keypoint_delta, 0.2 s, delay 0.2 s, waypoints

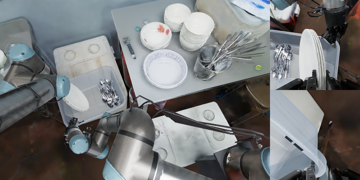R -394 1029 210, -49 75 44, -35 29 -89, 25. L -376 821 335, 10 99 -10, -84 3 -54, 18. Camera 756, 0 92 39, 100 0 0

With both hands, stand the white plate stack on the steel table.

R500500499492507479509492523 L486475496528500524501497500
